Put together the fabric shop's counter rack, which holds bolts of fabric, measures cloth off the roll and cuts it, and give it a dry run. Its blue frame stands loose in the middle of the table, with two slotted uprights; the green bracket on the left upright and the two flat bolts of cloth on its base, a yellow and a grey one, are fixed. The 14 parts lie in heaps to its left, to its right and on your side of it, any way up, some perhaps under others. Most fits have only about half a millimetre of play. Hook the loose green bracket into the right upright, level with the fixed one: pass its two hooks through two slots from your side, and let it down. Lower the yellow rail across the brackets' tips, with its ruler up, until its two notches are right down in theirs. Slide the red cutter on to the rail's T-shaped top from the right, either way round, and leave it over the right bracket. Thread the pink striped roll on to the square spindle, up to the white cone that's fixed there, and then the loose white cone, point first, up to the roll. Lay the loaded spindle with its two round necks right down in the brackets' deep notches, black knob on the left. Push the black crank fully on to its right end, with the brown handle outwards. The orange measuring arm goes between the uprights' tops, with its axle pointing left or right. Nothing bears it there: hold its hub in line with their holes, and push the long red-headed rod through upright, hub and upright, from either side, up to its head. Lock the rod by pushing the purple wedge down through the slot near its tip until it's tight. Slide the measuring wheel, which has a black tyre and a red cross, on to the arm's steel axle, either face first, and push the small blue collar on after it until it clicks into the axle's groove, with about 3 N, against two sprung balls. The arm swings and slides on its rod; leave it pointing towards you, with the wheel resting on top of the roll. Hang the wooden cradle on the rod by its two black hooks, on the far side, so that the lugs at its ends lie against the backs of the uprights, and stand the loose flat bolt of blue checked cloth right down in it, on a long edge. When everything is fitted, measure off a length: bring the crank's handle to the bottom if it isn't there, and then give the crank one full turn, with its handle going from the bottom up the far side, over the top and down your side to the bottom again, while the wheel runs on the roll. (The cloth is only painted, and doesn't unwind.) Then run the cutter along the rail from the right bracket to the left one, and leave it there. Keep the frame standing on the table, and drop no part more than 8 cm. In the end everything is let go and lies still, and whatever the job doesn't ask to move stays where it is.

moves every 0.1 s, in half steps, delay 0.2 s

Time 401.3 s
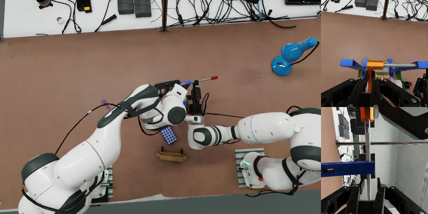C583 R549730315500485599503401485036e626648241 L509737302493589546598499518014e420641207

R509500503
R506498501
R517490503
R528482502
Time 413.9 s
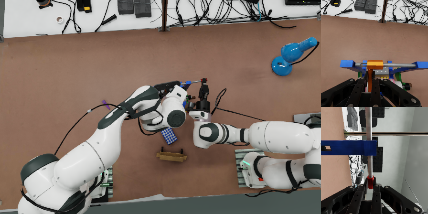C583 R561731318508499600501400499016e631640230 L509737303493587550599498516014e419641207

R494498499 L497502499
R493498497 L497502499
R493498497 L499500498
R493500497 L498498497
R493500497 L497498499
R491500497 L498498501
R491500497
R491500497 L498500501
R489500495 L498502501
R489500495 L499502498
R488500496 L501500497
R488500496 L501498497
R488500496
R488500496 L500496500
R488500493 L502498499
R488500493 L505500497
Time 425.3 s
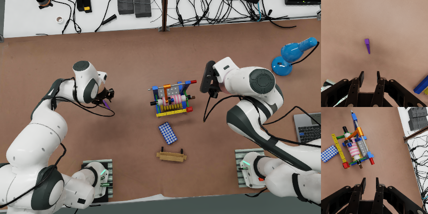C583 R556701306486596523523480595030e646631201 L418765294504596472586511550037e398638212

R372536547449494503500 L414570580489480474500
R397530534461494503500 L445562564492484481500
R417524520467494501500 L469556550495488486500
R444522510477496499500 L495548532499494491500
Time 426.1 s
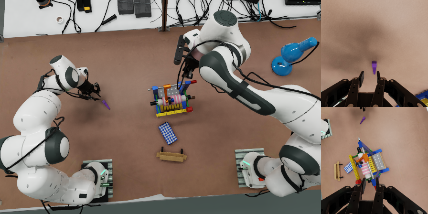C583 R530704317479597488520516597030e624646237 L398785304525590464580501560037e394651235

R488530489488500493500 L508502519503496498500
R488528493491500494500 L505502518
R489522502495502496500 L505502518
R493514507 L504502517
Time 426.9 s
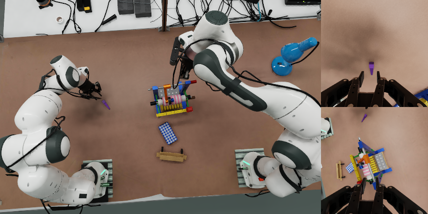C583 R527708316481597483520521596030e620650240 L399785306527590466579499561037e394651236

R504498495
R505500494
R505500494
R505500494
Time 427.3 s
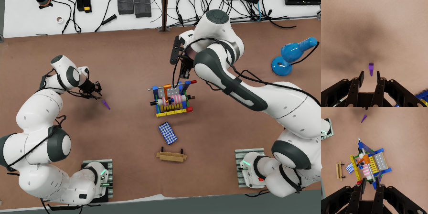C583 R527707317481597483520520596030e620650240 L399786307527590466579500561037e395652236

R507500495
R507502495
R507502495
R503502498
hold
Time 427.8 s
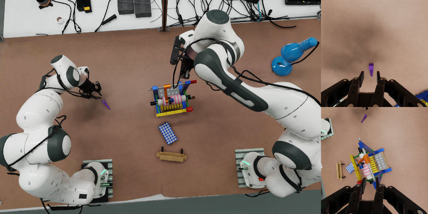C583 R527707316481597483520520596030e620650240 L399786307527590466579500561037e395652236

hold
hold
R498502504
R498500504
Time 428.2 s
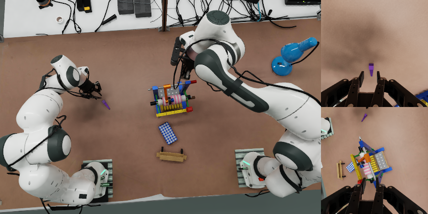C583 R528707316481597483520520596030e621649239 L399786307527590466579500561037e395652236

R498500504
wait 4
L505514489
L510530483
L515550475
L518566473
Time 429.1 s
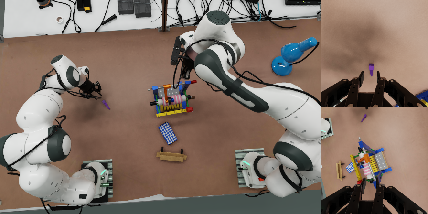C583 R528707316481597484520520596030e621649239 L399786307527590466579500561037e395652236

L516568474
L517564479
L515552483
L513542487
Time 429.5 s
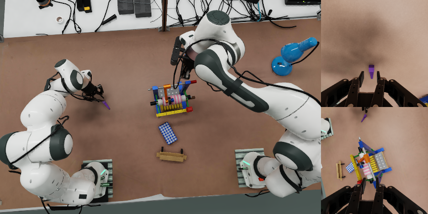C583 R528707316481597484520520596030e621649239 L401793303527590465579500561037e396653238

L510532490
L509528492
L507522495
L505518497
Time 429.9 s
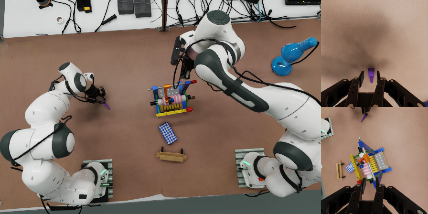C583 R528707316481597484520520596030e621649239 L402798301527590465579500561037e396655239

L505514497
L506512498
L506512498
L505512497
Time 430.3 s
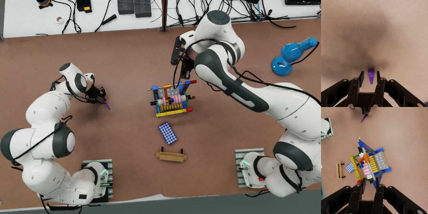C583 R528707316481597484520520596030e621649239 L402799301527590465579500561037e397655240

L502508496
L499504498
hold
hold
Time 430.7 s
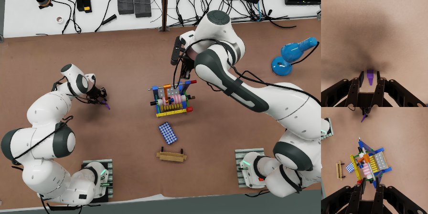C583 R528707316481597484520520596030e621649239 L403800301527590466579500561037e397655240

hold
hold
hold
hold
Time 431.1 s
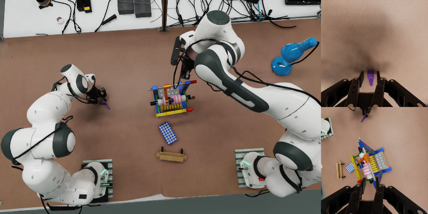C583 R528707316481597484520520596030e621649239 L403801301527590466579500561037e397655240

hold
hold
hold
L501498502500502500462
L501498502500502500462
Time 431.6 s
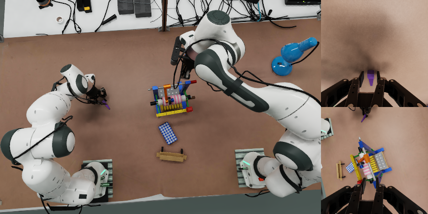C583 R528707316481597484520520596030e621649239 L403801300527590466579500561037e396656240

L501498502500500500464
L498498501501500502481
L498498501501500502482
L498498501500500500482
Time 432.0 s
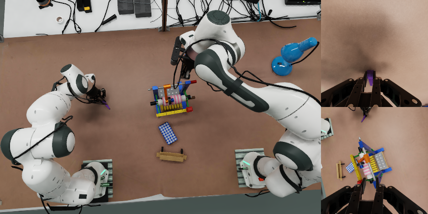C583 R528707316481597484520520596030e621649239 L403800301527590466579499561018e396655240

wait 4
L499482496
L499464496
L504436495499500503490
L510410493499502506490
L538388491500510522490
L563376489502518538490
L597368487509526549490
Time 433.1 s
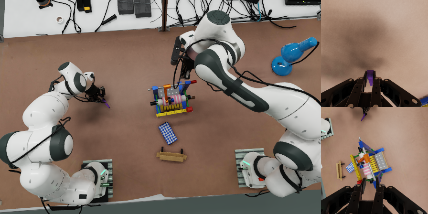C583 R528707316481597484520520596030e621649239 L404793302527590467580498561018e397652236

L619366486517528556490
L626368486528528556490
L620370488536528556490
L611370489545526552490
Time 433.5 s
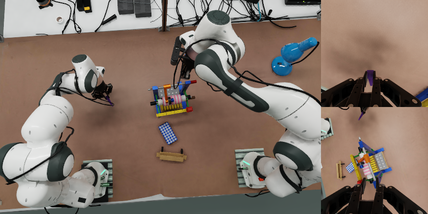C583 R528707316481597484520520596030e621649239 L419774303503595470585513551018e402644224

L607372490552526547490
L606372493562524540490
L608372494565524535490
L609370496573524525490
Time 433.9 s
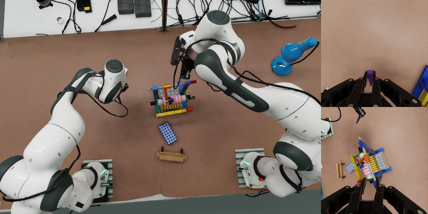C583 R528707316481597484520520596030e621649239 L439754304476597494587524542018e406638210

L614370500576526518490
L616372500581530508490
L619372501582532502490
L616378500580534493490
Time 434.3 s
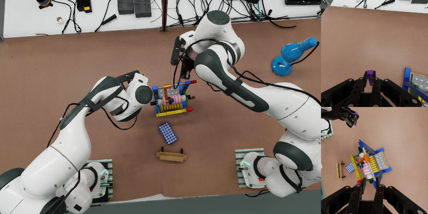C583 R528707316481597484520520596030e621649239 L458733304465588532590522539018e405635199

L613382498577534488490
L597400497565532485490
L581416495554530483490
L560456495539524486490
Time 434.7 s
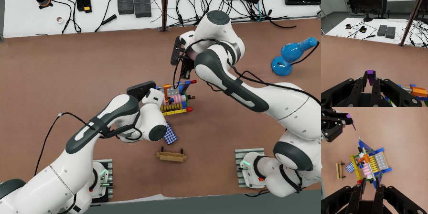C583 R528707316481597484520520596030e621649239 L477714306475567570596505529018e402633190

L544490497529518490490
L528522495517512493490
L518540495509508496490
L514534495505504497490
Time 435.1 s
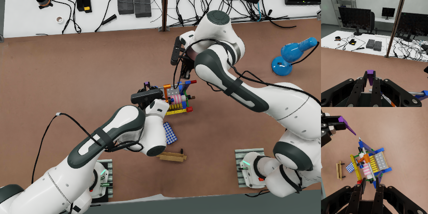C583 R528707316481597484520520596030e621649239 L486706306487553584598494518018e400633187

L513524501
L514514503
L517510503
L517508503
